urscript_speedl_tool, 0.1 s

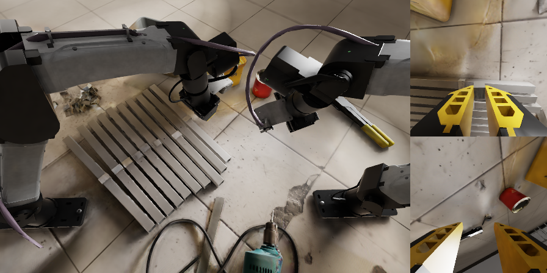R 225 424 312, 14 89 43, -36 -36 86, 50. L -2 461 338, 12 98 16, 71 3 -70, 16. Camera 547, 1 87 49, 100 -1 0

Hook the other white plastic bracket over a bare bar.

speedl(in_tool([0.019, -0.006, 0.028, -0.01, -0.04, 1.43]), a=5) # right
rq_move(118) # right
speedl(in_tool([-0.255, -0.102, 0.005, -0.01, -0.69, 0.07]), a=5) # left
rq_move(255) # left
